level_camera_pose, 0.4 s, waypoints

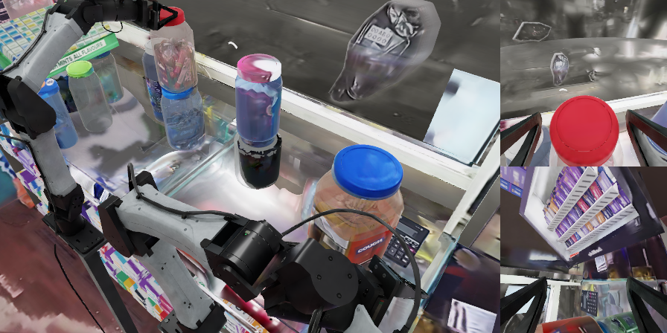R 208 491 213, 92 38 -2, -34 81 -48, 90. L -236 378 1015, 73 22 65, 67 1 -75, 98. Camera 852, 0 69 72, 100 0 0
R552623303592538498466581452090 L441595504573522565567501425098

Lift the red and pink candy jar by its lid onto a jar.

L436598502572528564567499425098
